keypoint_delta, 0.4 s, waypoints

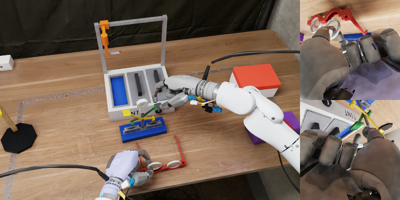R 20 715 532, -56 81 -16, 27 -1 -96, 9, tips -57 -152 226, -55 -168 227, -30 -142 132, -9 -145 128, 10 -152 121. L 4 831 370, 54 81 22, -33 -4 94, 2, tips -49 166 209, -49 178 212, -24 158 120, -4 160 116, 15 165 107. Camera 885, 0 79 61, 100 0 0

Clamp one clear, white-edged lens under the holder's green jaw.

R508522504502500496499500505 L381420560498499503496500512t500499500i500500500m500500500r500500500
